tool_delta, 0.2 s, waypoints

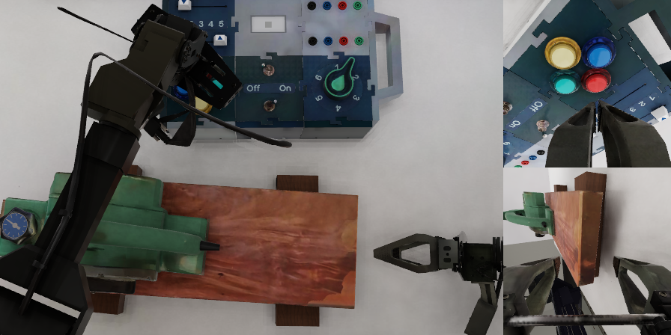R 194 830 25, -91 41 4, 41 91 2, 69. L -66 775 286, 11 96 25, -72 -10 69, 0. Camera 907, 0 98 17, 100 0 0

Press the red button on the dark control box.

R499505499501502504501 L496503489499498499500
